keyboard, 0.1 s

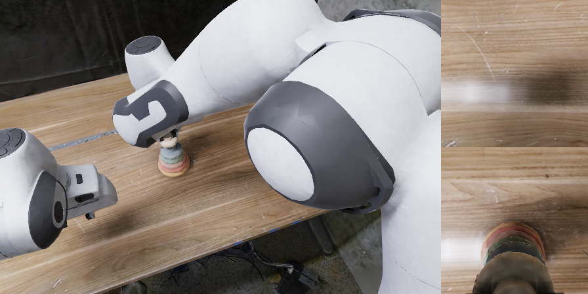R -140 649 492, 2 100 0, 94 -2 35, 26. L -312 635 255, 0 100 1, 93 0 36, 44. Camera 796, 0 82 57, 100 0 0

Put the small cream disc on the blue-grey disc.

R> f1 x26 L> z2
